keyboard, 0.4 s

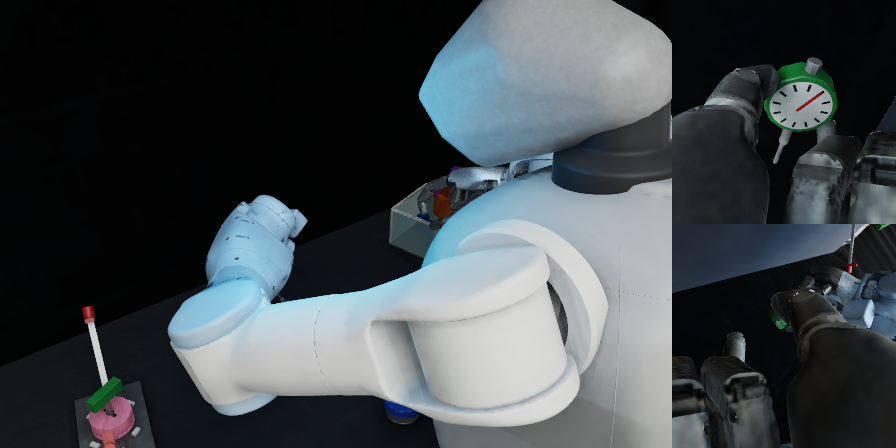R 173 609 948, -65 75 -13, 23 3 -97, 34, tips -55 -72 198, -51 -113 199, -27 -76 98, -7 -80 92, 11 -87 83. L -151 641 983, 13 5 99, -10 99 -4, 44, tips -52 70 199, -52 127 200, -22 76 100, -3 78 94, 16 85 83. Camera 797, 0 55 84, 100 0 0

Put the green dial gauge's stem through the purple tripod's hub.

R> a47 w47 i6 q1 L> x16
